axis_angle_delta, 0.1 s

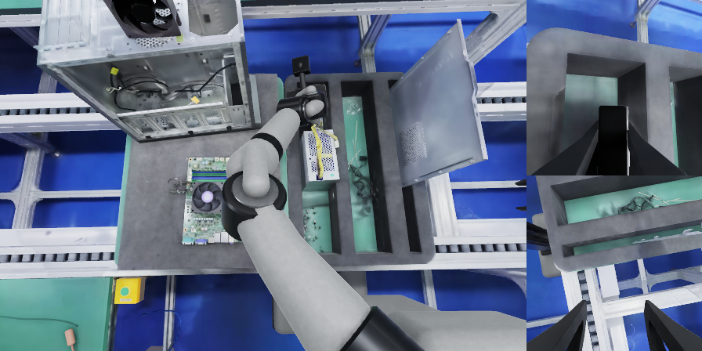R 290 -223 252, 7 41 -91, 98 -17 0, 46. L 620 136 53, 59 -28 -76, 0 -94 35, 18. Base. Camera 212 272 770, 23 1 -97, -1 -100 -1

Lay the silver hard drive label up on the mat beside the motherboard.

right position: 0.0 0.0 0.0; gripper: 4.6
left position: 0.3 1.4 3.5; rotation: 0.18 0.98 -0.05 0.1; gripper: 0.0
base: 0.0 0.0 0.0
